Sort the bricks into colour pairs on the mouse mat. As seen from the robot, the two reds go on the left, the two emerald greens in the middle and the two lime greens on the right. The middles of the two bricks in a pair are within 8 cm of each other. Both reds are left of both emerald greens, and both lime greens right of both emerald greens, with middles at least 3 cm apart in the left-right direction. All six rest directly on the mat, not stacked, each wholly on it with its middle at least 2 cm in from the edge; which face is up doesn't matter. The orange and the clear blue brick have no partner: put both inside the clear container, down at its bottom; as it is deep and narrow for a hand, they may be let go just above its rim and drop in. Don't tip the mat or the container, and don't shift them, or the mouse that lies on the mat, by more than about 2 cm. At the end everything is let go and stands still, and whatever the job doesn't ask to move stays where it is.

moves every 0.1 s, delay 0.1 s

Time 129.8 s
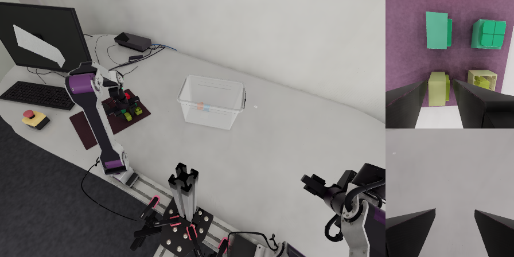C555 R598634289536583543577500436059 L415677394500600500577500564037

hold
L500491501
L500482501
L498465509
L496453518
L493453527502500501533
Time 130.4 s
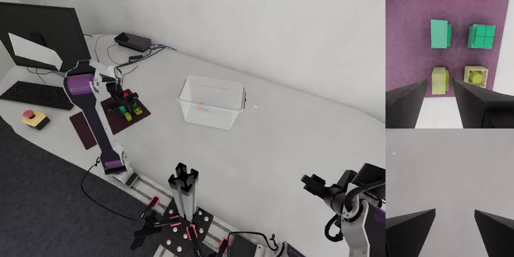C555 R598634289536583543577500436059 L415669395500600498576501565037

L492460529502500501533
L494474522502500500519
L495486513
L498495505
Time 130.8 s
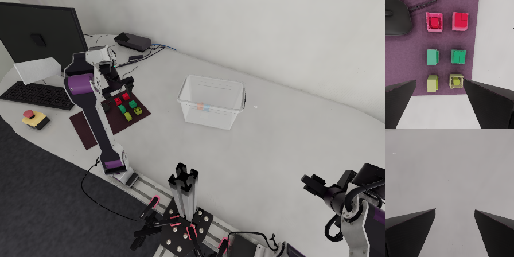C555 R598634289536583543577500436059 L413655404500600502576499565070

hold
hold
hold
hold
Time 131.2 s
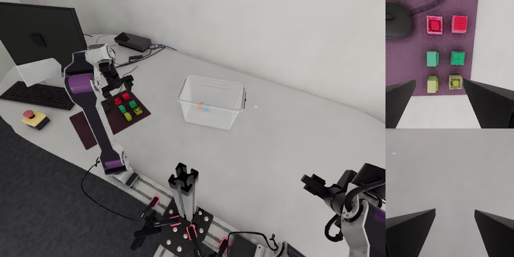C555 R598634289536583543577500436059 L412654405500600501576499565070

hold
hold
hold
hold
